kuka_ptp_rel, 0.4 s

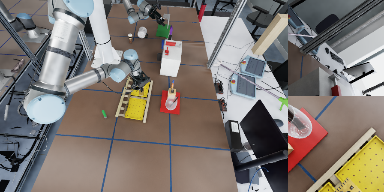R joints 43 -107 129 -71 107 -252, 366 -487 171, 20 -3 -98, -75 -65 -13, 8. L joints -30 -103 -104 -171 -69 -85, 513 171 307, 73 -64 -24, -20 -53 82, 74. Camera 422 -1125 1014, -3 57 -82, 100 8 1

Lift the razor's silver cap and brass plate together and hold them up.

R: PTP_REL {A1 2.38, A2 6.64, A3 2.88, A4 -2.67, A5 6.30, A6 1.03}
R: GRIP(0.2)
L: PTP_REL {A1 2.89, A2 -10.92, A3 13.21, A4 -25.87, A5 -6.03, A6 -8.70}
L: GRIP(73.9)
